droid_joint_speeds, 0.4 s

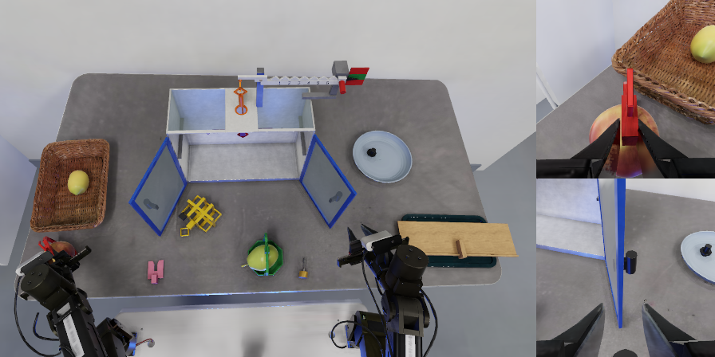R joints -11 28 33 -36 -22 -14, 233 -282 201, 83 22 -51, 26 -97 0, 30. L joints 44 46 12 5 4 2, 212 486 99, 66 55 -52, 64 -77 -1, 12. Camera 7 -18 1002, 42 -6 -91, -3 -100 5

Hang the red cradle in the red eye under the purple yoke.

[0.00, 0.00, 0.00, 0.00, 0.00, 0.00, 0.64, -0.11, -0.42, 0.30, -0.70, -0.02, 0.01, 1.00]
